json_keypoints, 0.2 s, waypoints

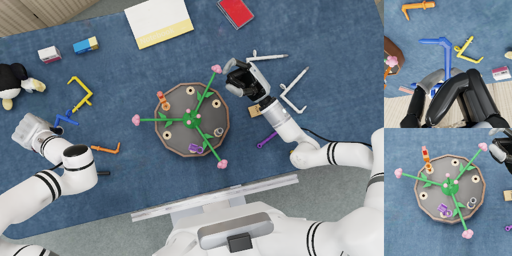R 399 -96 280, 7 68 73, 100 -2 -7, 28, tips -21 100 117, -37 124 138, -30 83 79, -44 83 63, -60 81 54. L 400 406 183, 32 -37 -87, 56 81 -14, 9, tips 15 101 114, 41 112 136, 32 81 77, 43 81 61, 56 86 48. Camera 225 42 1008, 10 -2 -99, -24 -97 0
{"right": {"points": [391.0, -177.7, 193.1, 375.3, -95.0, 281.9, 422.7, -96.0, 278.5], "thumb": [-21.3, 100.0, 117.4], "index": [-37.3, 124.4, 138.3], "middle": [-30.5, 82.7, 79.1], "ring": [-44.2, 83.4, 63.2], "little": [-60.2, 81.0, 54.0]}, "left": {"points": [362.4, 450.0, 288.2, 408.3, 417.5, 181.3, 392.2, 394.1, 185.3], "thumb": [14.5, 100.9, 114.0], "index": [41.5, 111.7, 136.2], "middle": [31.6, 80.5, 76.7], "ring": [42.8, 80.7, 61.3], "little": [56.0, 86.0, 48.3]}}

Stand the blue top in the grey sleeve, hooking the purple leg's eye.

{"right": {"points": [391.0, -177.5, 193.3, 376.8, -94.8, 282.0, 421.0, -95.7, 278.9], "thumb": [-21.4, 100.0, 117.5], "index": [-37.4, 124.9, 138.4]}, "left": {"points": [371.9, 445.6, 292.7, 415.2, 409.9, 186.1, 403.0, 394.2, 188.3], "thumb": [14.6, 100.9, 114.1]}}
